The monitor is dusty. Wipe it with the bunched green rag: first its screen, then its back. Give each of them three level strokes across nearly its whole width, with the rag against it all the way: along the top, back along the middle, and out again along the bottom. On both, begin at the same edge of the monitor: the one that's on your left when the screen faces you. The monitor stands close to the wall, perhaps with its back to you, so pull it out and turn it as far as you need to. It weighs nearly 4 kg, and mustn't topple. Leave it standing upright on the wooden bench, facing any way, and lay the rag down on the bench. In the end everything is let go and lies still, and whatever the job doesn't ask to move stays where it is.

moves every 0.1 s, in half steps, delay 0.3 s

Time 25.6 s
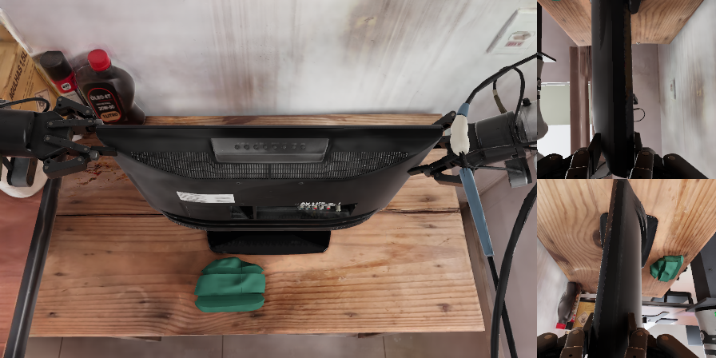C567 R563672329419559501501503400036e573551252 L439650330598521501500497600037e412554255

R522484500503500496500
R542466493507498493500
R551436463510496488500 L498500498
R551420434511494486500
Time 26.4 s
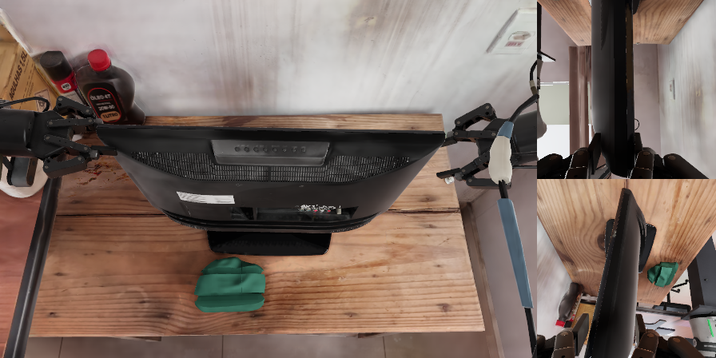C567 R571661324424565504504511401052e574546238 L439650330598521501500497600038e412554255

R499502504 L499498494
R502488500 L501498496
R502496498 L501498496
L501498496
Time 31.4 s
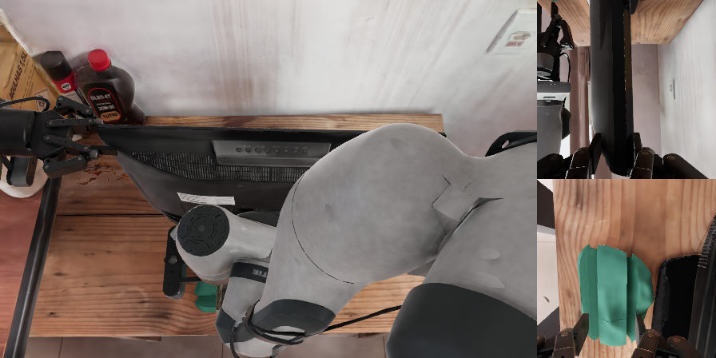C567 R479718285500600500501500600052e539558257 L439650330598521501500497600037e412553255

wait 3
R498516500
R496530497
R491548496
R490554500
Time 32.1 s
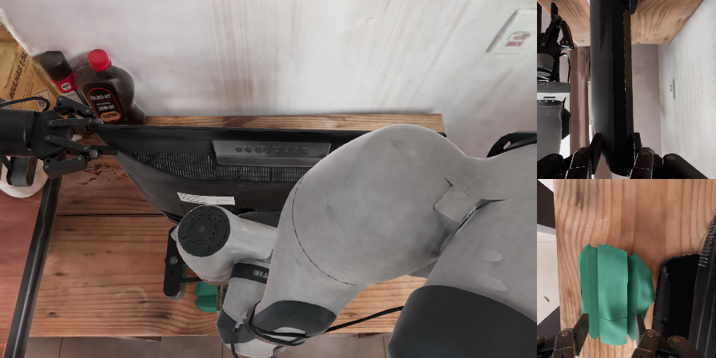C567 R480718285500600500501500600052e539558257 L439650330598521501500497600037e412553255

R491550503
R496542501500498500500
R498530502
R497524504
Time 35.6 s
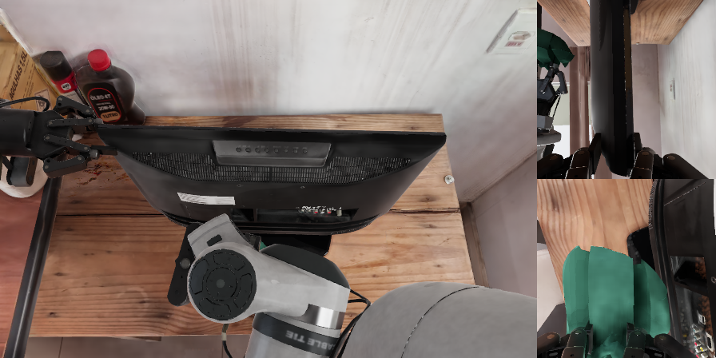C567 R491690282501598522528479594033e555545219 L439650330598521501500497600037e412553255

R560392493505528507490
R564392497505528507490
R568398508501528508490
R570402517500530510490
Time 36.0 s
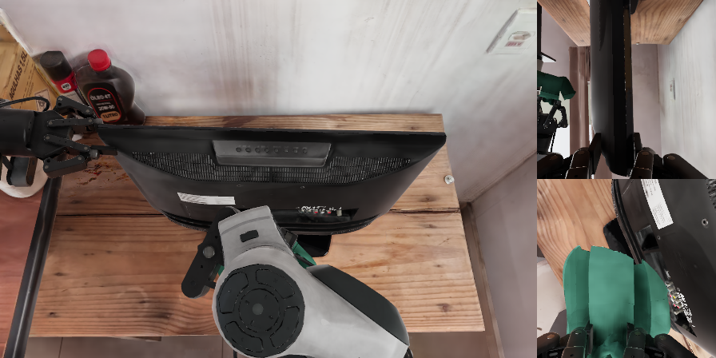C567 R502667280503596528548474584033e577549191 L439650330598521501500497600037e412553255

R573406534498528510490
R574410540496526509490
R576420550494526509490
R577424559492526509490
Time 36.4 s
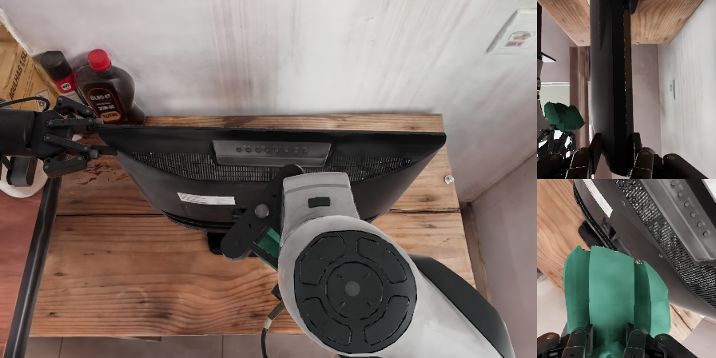C567 R516645284502596529567477570033e590561174 L439650330598521501500497600037e412553255

R579434567490526508490
R576438575488526510490
R575448581486524510490
R574452585486524508490
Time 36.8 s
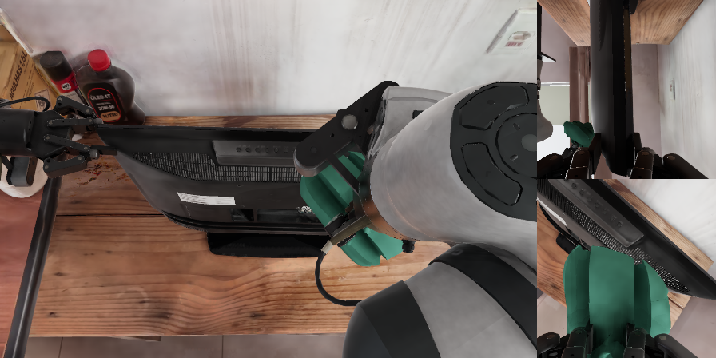C567 R533628295501597526582485555033e587562171 L439650330598521501500497600037e412553255

R571458588484524507490
R571460590482522509490
R566468593480522509490
R566472597479522506490
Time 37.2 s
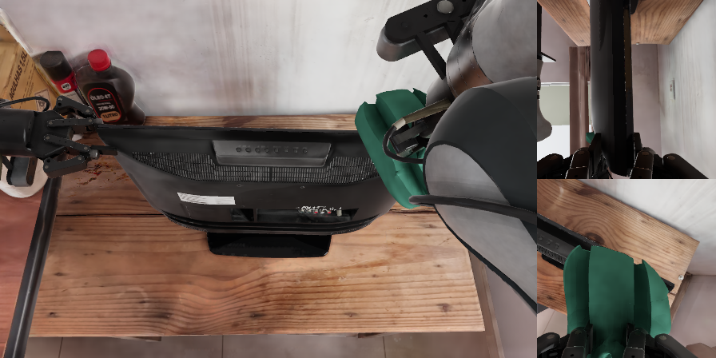C567 R550618313499599517593495537033e579552185 L439650330598521501500497600037e412553255

R555490601477520506490
R548504606477520506490
R524544592473520505490
R501574573471520505490
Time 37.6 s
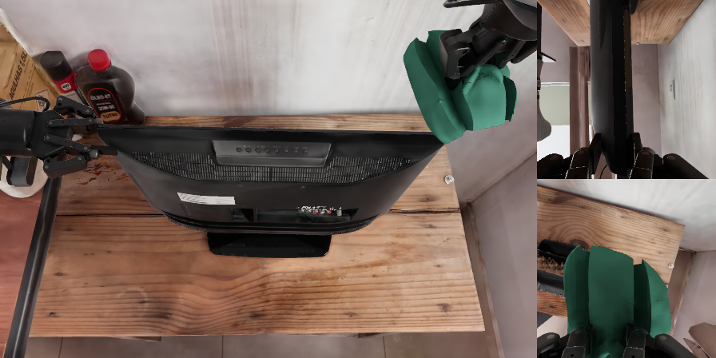C567 R565613332496600503598503520033e572545210 L439650330598521501500497600037e412553255

R479600549471520503490
R476608532471520501490
R476612512475510502490
R479614504484500501490
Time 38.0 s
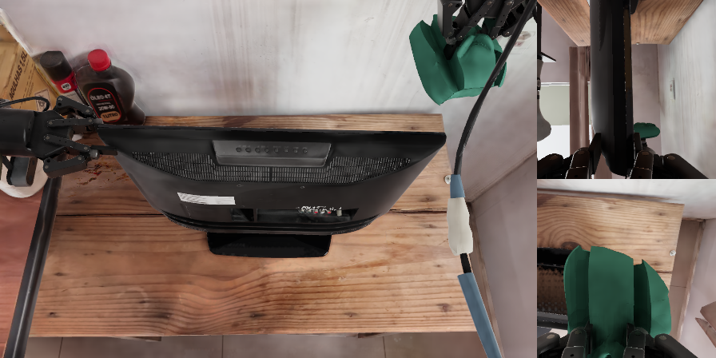C567 R570625350493598484600507502033e565547242 L439650330598521501500497600037e412553255

R485600495489496502490
R488586490491496503490
R493560493493498503490
R496546497496500501490
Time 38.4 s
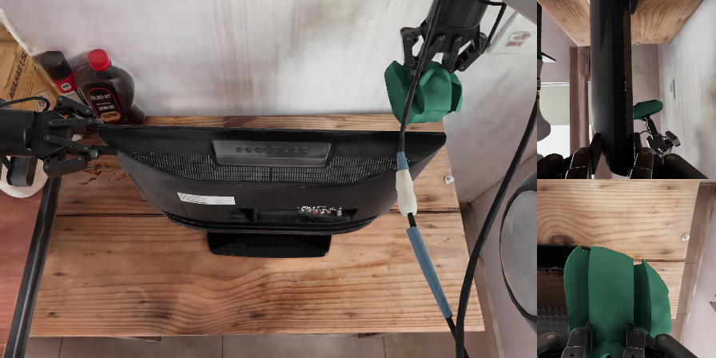C567 R566650352493594468600506495033e560555259 L439650330598521501500497600037e412553255

R494520499
R494504499
R494496499
R494496499
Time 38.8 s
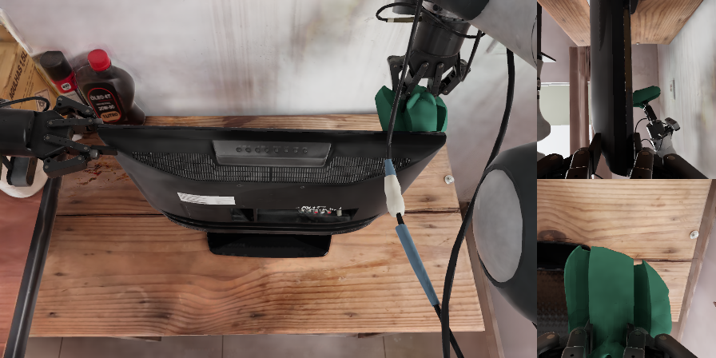C567 R566663351493593463600506496033e559558264 L439650330598521501500497600037e412553255

R494498499
hold
hold
hold
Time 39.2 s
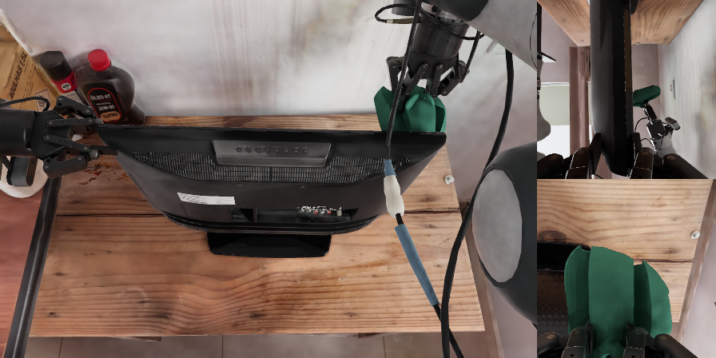C567 R565663351493593464600506496033e559558264 L439650330598521501500497600037e412553255

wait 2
R500502480498498498490
R499502461499498496490
R497502459
R496502467501500496490
R455504482499500496469
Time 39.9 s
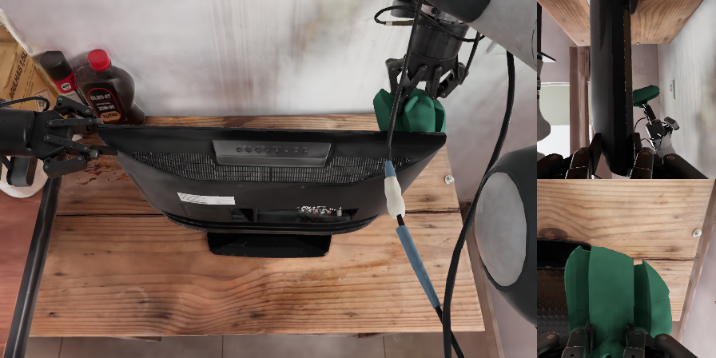C567 R565663348493593463600506496033e559557263 L439650330598521501500497600037e412553255

R410504490496500497470
R383500495496500499470
R395498495496502499470
R403500497
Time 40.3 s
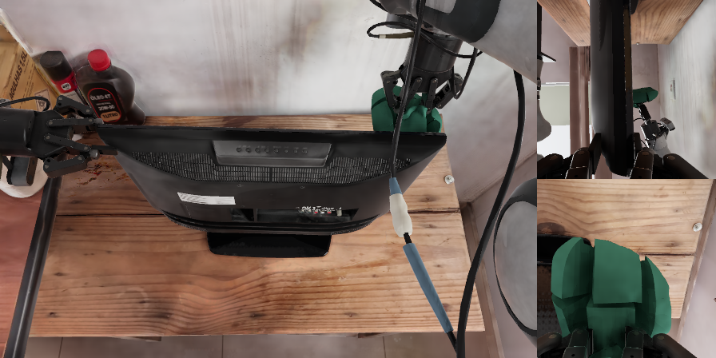C567 R560663344496593464600503497030e558554258 L439650330598521501500497600037e412553255

R395500497
R391500499
R397500498
R396498500
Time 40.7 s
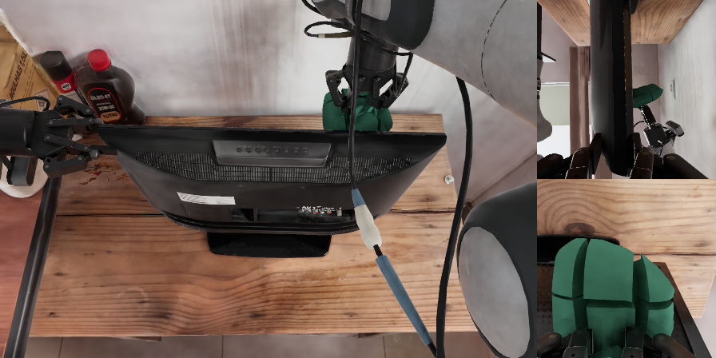C567 R537663345496593464600503496030e553555259 L439650330598521501500497600037e412553255

R396500500
R394500501
R396500502498500502490
R396498502
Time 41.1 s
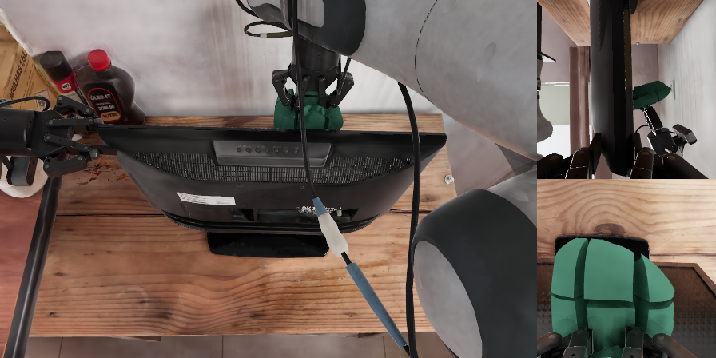C567 R515663345496593464600503496030e547558262 L439650330598521501500497600037e412553255

R398498502499500504490
R396500504
R396500504499500504490
R396504504
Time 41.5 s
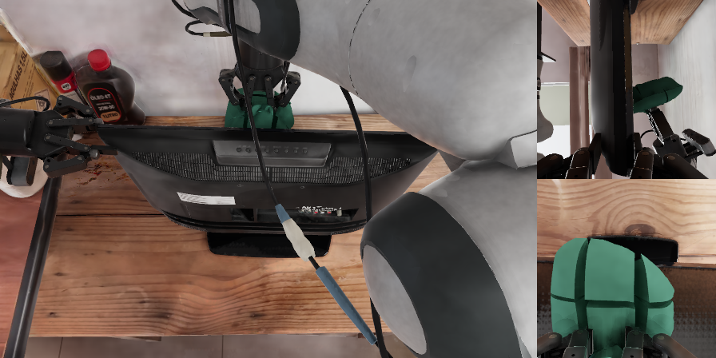C567 R493663346495593463600504497030e540563265 L439650330598521501500497600037e412553255

R396506504497502504490
R398508504497502504490
R398510504499500504490
R408510504499500504490
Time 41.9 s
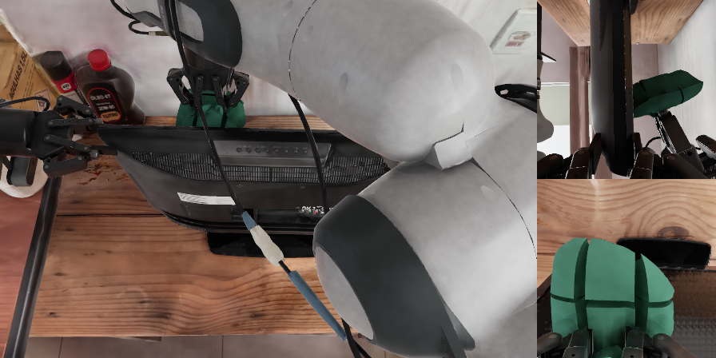C567 R471663347492593464600507497030e533571270 L439650330598521501500497600037e412553255

R416510501497500504490
R457506500
R487500502
R504496501
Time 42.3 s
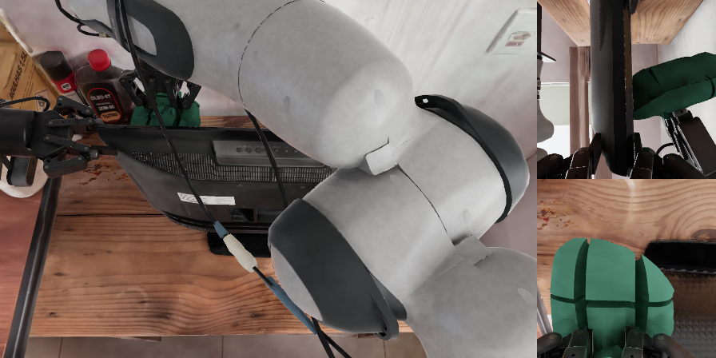C567 R451666347489592463599511497030e525581275 L439650330598521501500497600037e412553255

hold
R499504496
R498504498
hold
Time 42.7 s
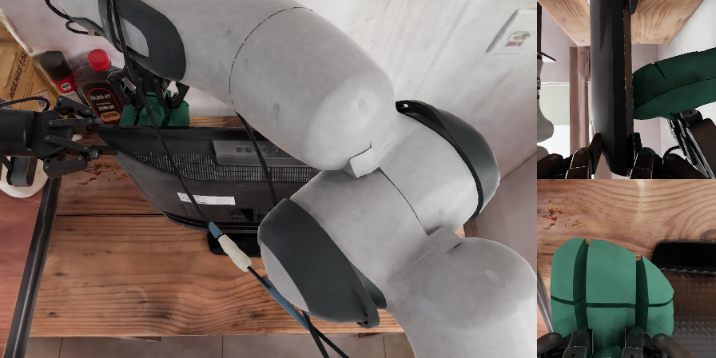C567 R448666348488592463599511496030e523586277 L439650330598521501500497600037e412553255

hold
hold
R482544499499500504490
R464588500498498510490
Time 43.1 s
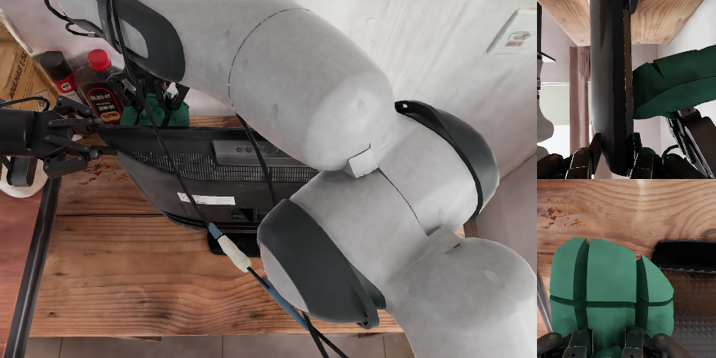C567 R448666347488592462599511496030e523586277 L439650330598521501500497600037e412553255

R453618500496498513490
R455608500496500511490
R521548498497500504490
R582508497497500495490
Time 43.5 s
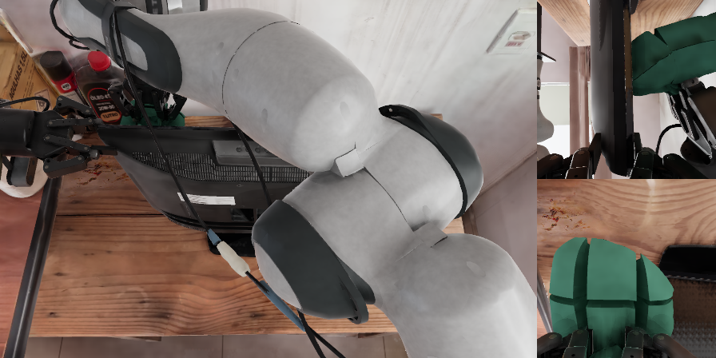C567 R443678347485591462599515497030e522590278 L439650330598521501500497600037e412553255

R621484493497500493490
R616494490497498493490
R606510487499498492490
R606506489499500492490
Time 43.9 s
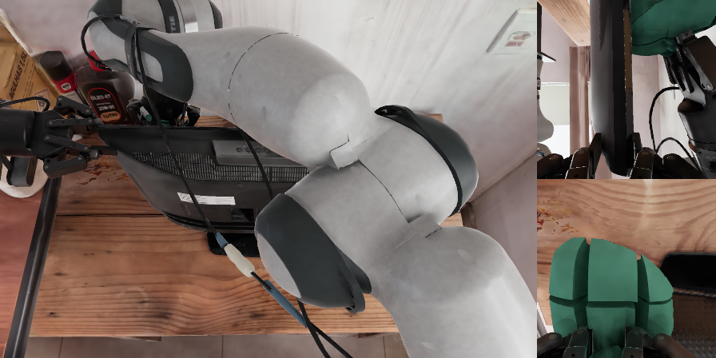C567 R450688348484590459599516496030e524591280 L439650330598521501500497600037e412553255

R612498490499500492490
R612498490499500492490
R608504489499498492490
R608504489499498492490
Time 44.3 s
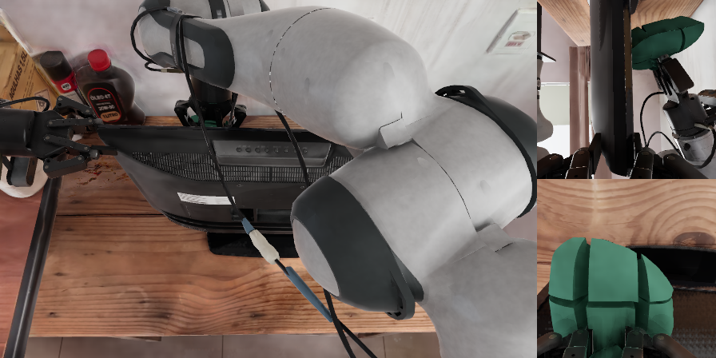C567 R474688346489590459599510496030e532579277 L439650330598521501500497600037e412553255

R610500489499500494490
R610500487501500494490
R610500487
R608502487
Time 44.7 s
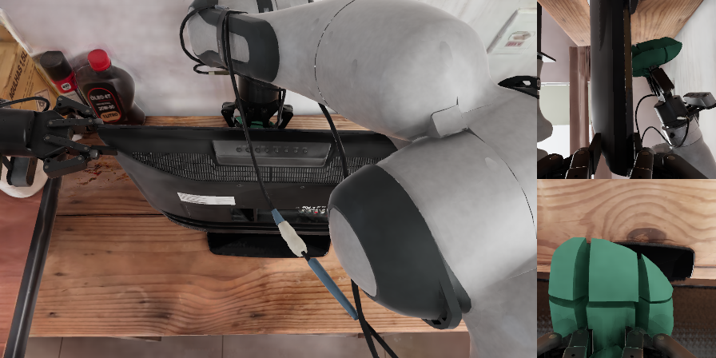C567 R497688345495591458600504496030e539572274 L439650330598521501500497600037e412553255

R608502487
R610502485
R608500485
R608500485
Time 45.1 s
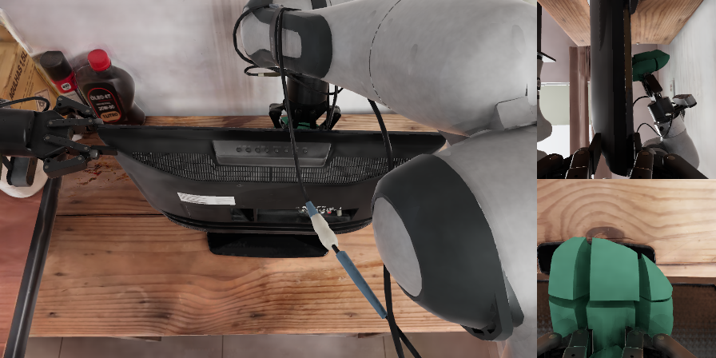C567 R520688344496591459600502495030e546566271 L439650330598521501500497600037e412553255

R609502483
R609502483
R609502483
R609500481496498499490
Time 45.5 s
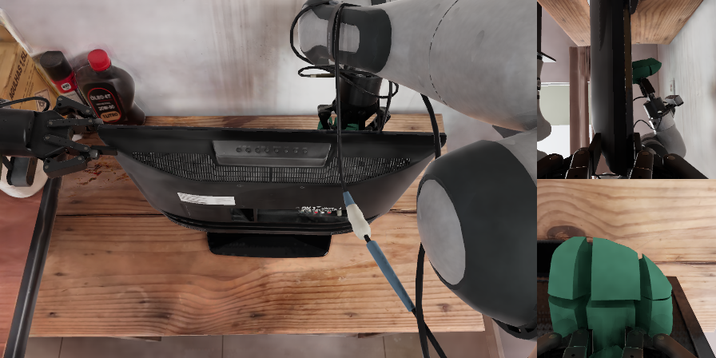C567 R542688343496591459600502495030e553563269 L439650330598521501500497600037e412553255

R564550483494498499490
R519598485494498499490
R492634488494496499490
R494628487494498499490
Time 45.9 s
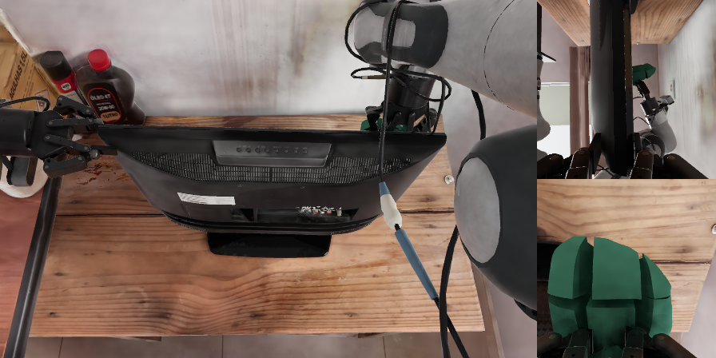C567 R564689342496591459600502495030e558563270 L439650330598521501500497600037e412553255

R455562488494500501490
R408514492493500503490
R377488492
R384494491
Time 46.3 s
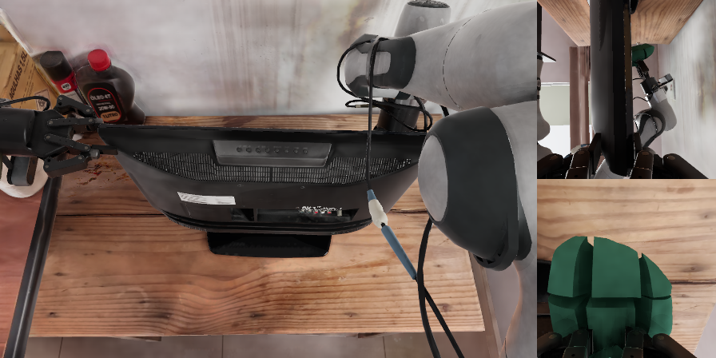C567 R564713342497590457600501496030e556572280 L439650330598521501500497600037e412553255

R396502491495500503490
R394502493495500505490
R389500494
R389500494
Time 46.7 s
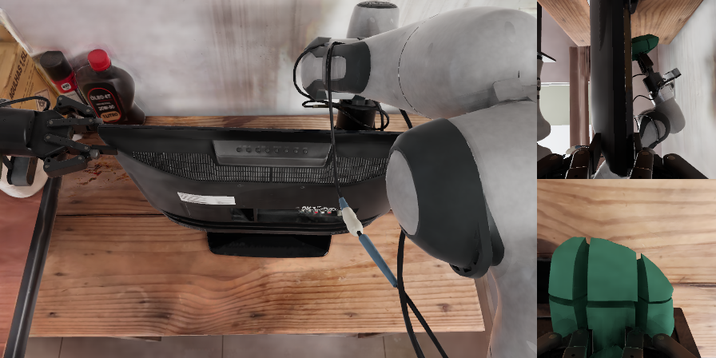C567 R541713343497590457600502497030e550575280 L439650330598521501500497600037e412553255

R389500494
R389500496497500504490
R389498496497500508490
R391498497496500509490
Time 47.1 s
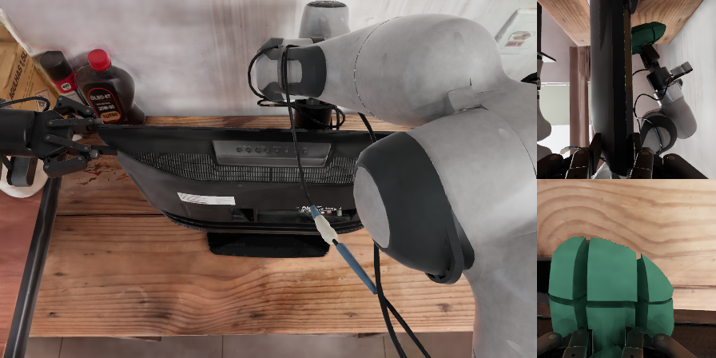C567 R518713344495590456600504497030e544578281 L439650330598521501500497600037e412553255

R393500497498500514490
R389500498499500518490
R389500498498500520490
R389500498498500522490
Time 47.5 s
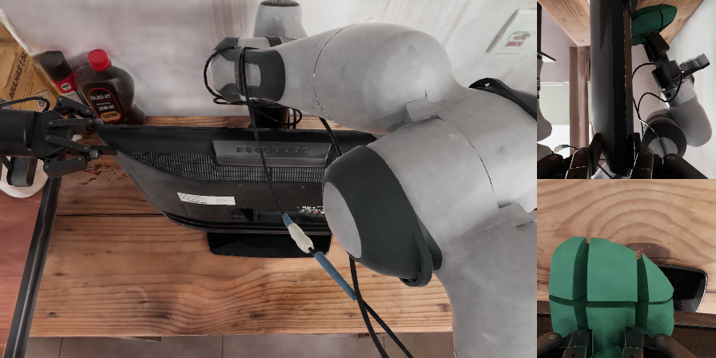C567 R495712345491589456600509497030e538583283 L439650330598521501500497600037e412553255

R389500498498500520490
R391500499498498520490
R388498500498498520490
R386500500498500520490
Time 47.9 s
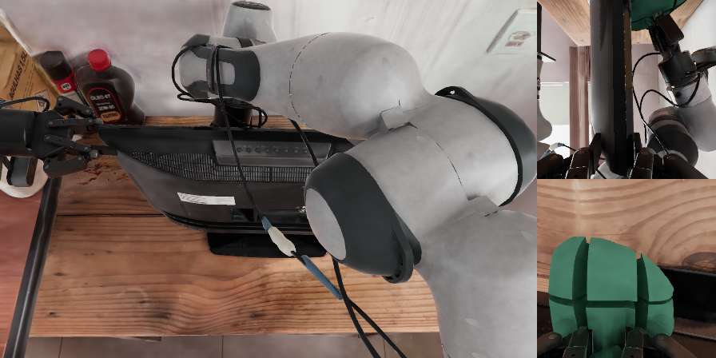C567 R472712346478587456597523497030e534590285 L439650330598521501500497600037e412553255

R388500500498500520490
R388500500500498520490
R436482527500498512490
R482468554
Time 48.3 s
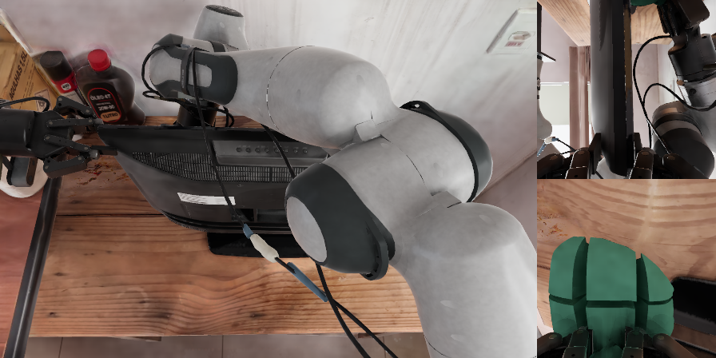C567 R449712346466583456593537498030e530599287 L439650330598521501500497600037e412553255

R510470545
R505490515
R495510493
R496502499
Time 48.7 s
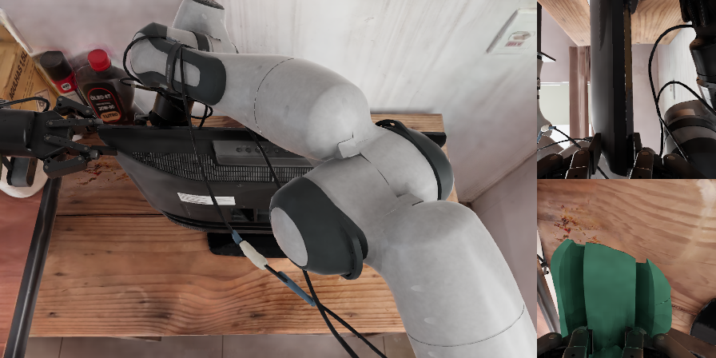C567 R438708353460580456590544499030e526610288 L439650330598521501500497600037e412553255

R505498505
R506498503
hold
hold
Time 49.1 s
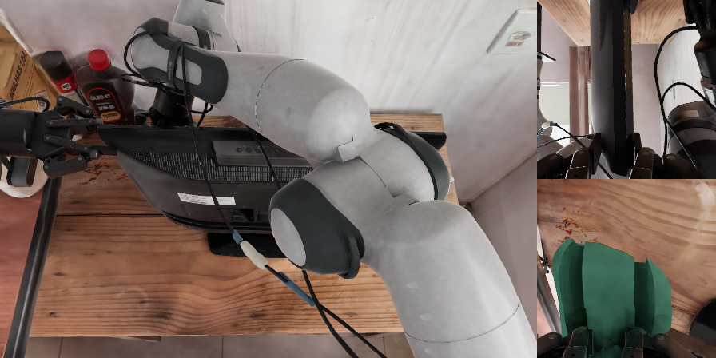C567 R438708353460581456590544499030e526612289 L439650330598521501500497600037e412553255

hold
hold
hold
hold
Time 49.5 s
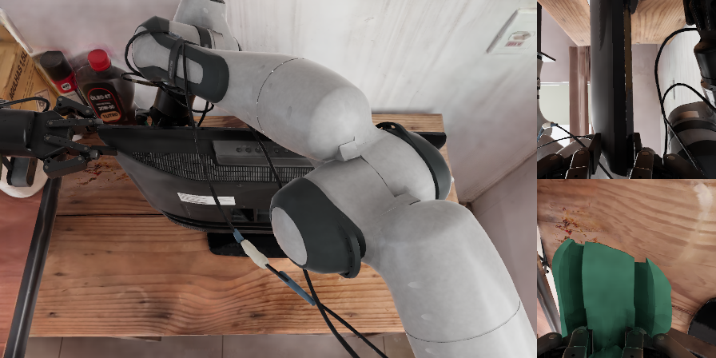C567 R438708353460580456590544499030e527612289 L439650330598521501500497600037e412553255

hold
R511478504502502502490
R525454507501504504490
R547416509502506511490
R559398511504508513490
R564394507506508513490
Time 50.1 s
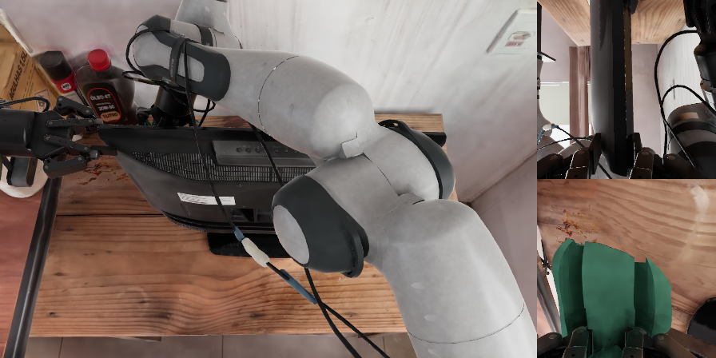C567 R439706354459581457590544498030e528608288 L439650330598521501500497600037e412553255

R562394503506506511490
R561398501506508511490
R563398501504508511490
R565400500504506513490
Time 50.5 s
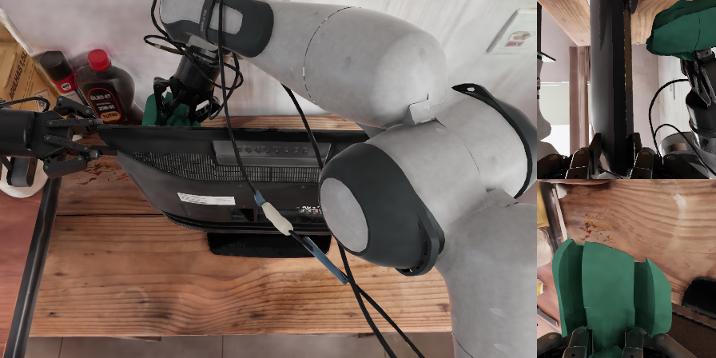C567 R452684357451579462586551495030e539587285 L439650330598521501500497600037e412553255

R565400498504506513490
R568400494504506511490
R569398488504506511490
R568400484504502511490
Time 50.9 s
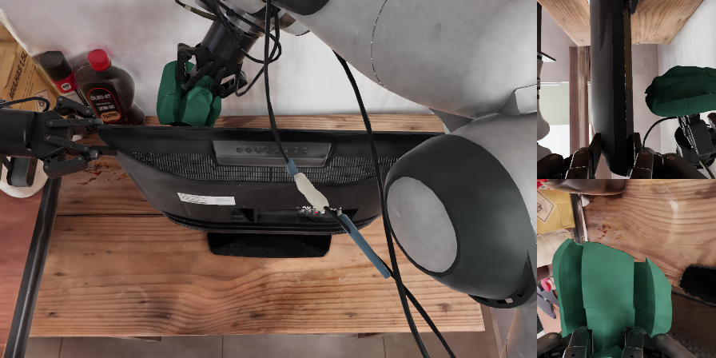C567 R465662358443576468581558493030e549570276 L439650330598521501500497600037e412553255

R572404483504498513490
R575408477508482514490
R578410471512468514490
R582416462512462510490
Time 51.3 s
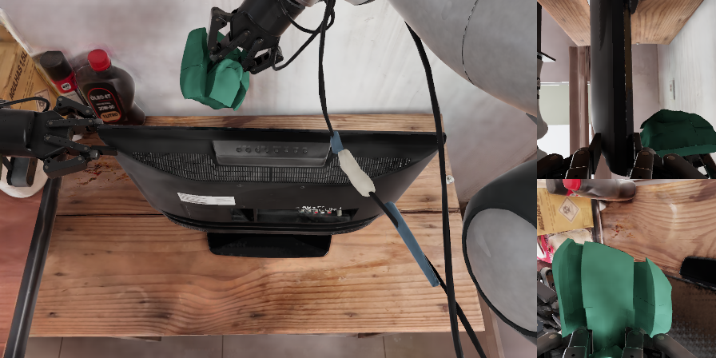C567 R480641356437573473576564493030e557559265 L439650330598521501500497600037e412553255

R585420458515458509490
R586430442515452507490
R587440434516450503490
R587458424516446499490
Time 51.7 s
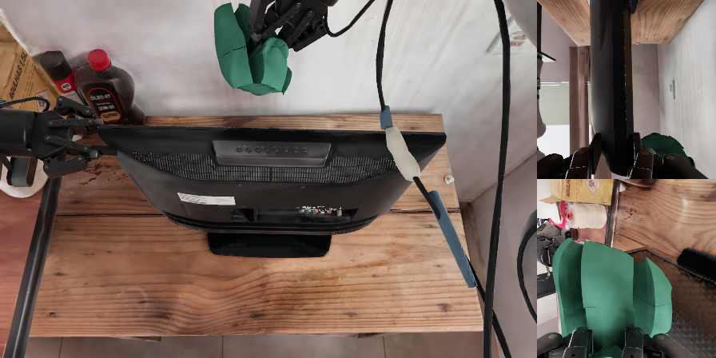C567 R497622349438570465569570517030e562554258 L439650330598521501500497600037e412553255

R586464418519444497490
R586476416518440493490
R588484416518440491490
R583496422516438489490
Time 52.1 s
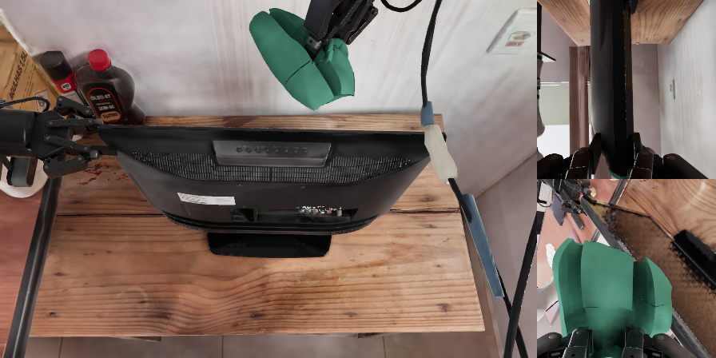C567 R516611334453574452555567551030e564551252 L439650330598521501500497600037e412553255

R579504425517440487490
R571516432513440484490
R568524437513440484490
R562540448511440484490
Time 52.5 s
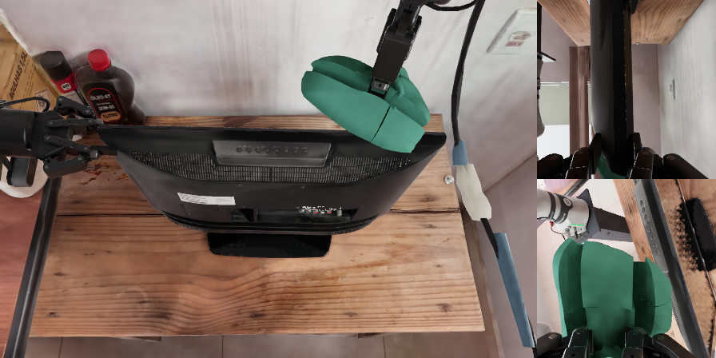C567 R534608317483583448528555578030e562546239 L439650330598521501500497600037e412553255

R557548453509440483490
R550558460507440481490
R545564467506440481490
R539568475504440480490
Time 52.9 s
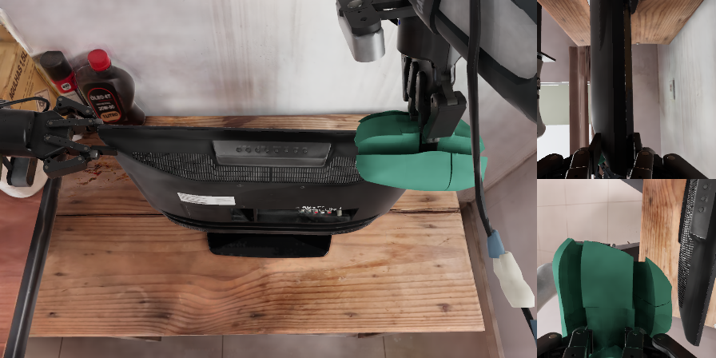C567 R548614304516588455495546588030e558544222 L439650330598521501500497600037e412553255

R536570478504440480490
R531572483502438480490
R528574483498438479490
R522576490495438481490
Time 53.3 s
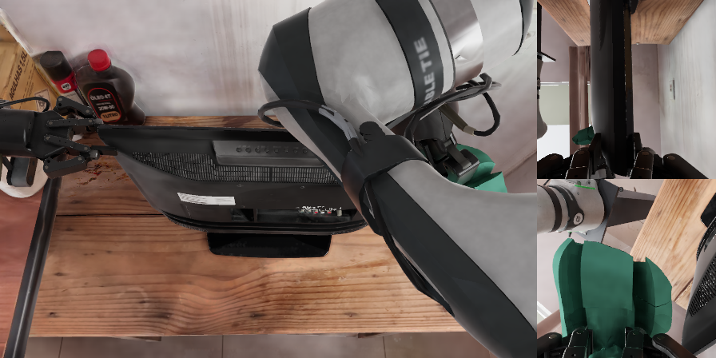C567 R557627298546584472463547580030e557544206 L439650330598521501500497600037e412553255

R521576494493438481490
R519576497491438480490
R514578499490438478490
R507570505487444481490
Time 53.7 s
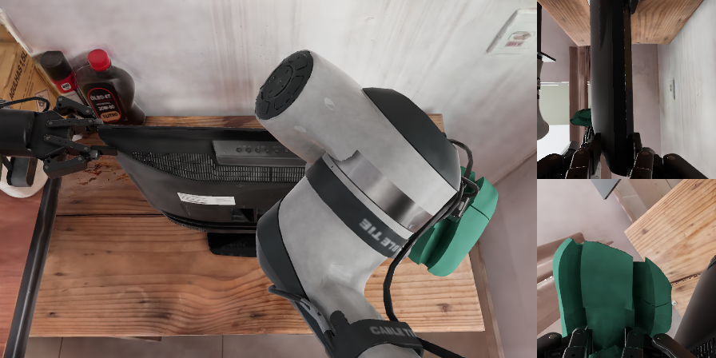C567 R562643295566575497438557554030e559547195 L439650330598521501500497600037e412553255

R505562507489452484490
R501544508490466488490
R501536506494476491490
R499514506496490497490
